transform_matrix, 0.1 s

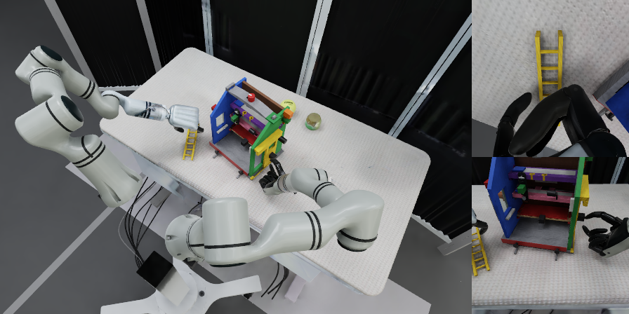R 406 -117 74, 82 57 0, 0 0 -100, 30, tips -17 96 111, -32 122 134, -29 87 77, -41 86 60, -60 81 54. L 362 215 62, -3 -1 -100, 48 -88 -1, 51, tips 20 88 120, 43 129 141, 36 84 80, 48 85 63, 64 81 53. Camera -136 -338 976, 46 31 -83, 57 -82 0
right matrix: 0.572 -0.002 0.821 0.406 -0.821 0.001 0.572 -0.117 -0.002 -1.000 -0.001 0.074; gripper: 0.030; thumb: -0.017 0.096 0.111; index: -0.032 0.122 0.134; middle: -0.029 0.087 0.077; ring: -0.041 0.086 0.060; little: -0.060 0.081 0.054
left matrix: 0.876 0.482 -0.029 0.362 0.482 -0.876 -0.010 0.215 -0.030 -0.005 -1.000 0.062; gripper: 0.051; thumb: 0.020 0.088 0.120; index: 0.043 0.129 0.141; middle: 0.036 0.084 0.080; ring: 0.048 0.085 0.063; little: 0.064 0.081 0.053

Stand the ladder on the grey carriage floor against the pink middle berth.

right gripper: 0.035; index: -0.032 0.121 0.134
left matrix: 0.874 0.486 -0.029 0.363 0.485 -0.874 -0.013 0.216 -0.032 -0.003 -0.999 0.056; gripper: 0.058; thumb: 0.020 0.089 0.119
